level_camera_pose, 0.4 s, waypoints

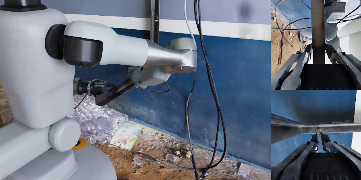R 105 450 1364, 25 3 97, 2 -100 2, 12. L -90 502 1070, 99 0 -14, 0 -100 0, 39. Camera 955, 0 42 91, 100 0 0
R526613591525503597502400502012 L478626517599500486500400500039

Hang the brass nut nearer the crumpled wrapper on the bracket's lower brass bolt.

R526613594525501597500400501000 L478626517599500486500400500027
